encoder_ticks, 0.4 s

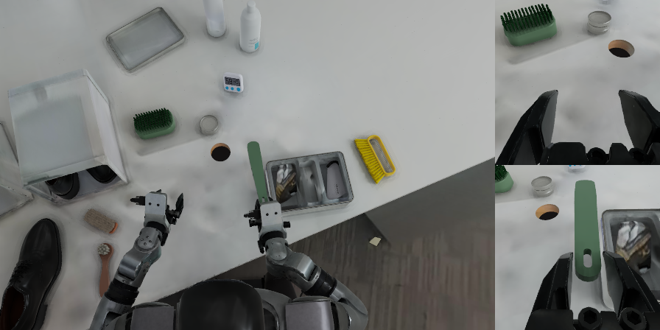R joints -8 -32 37 -35 50 30 -53, 270 -79 118, 87 13 -47, 13 -99 -3, 26. L joints -1 43 -10 -26 -46 32 16, 302 162 104, 85 -20 -48, -22 -97 1, 52. Camera 34 -37 1066, 33 0 -94, -4 -100 -1
1955,1684,2471,1646,2621,2384,1447,26,2039,2540,1929,1756,1519,2415,2232,52

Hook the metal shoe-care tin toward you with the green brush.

1890,1787,2509,1733,2599,2408,1391,0,2039,2540,1929,1756,1519,2415,2232,52
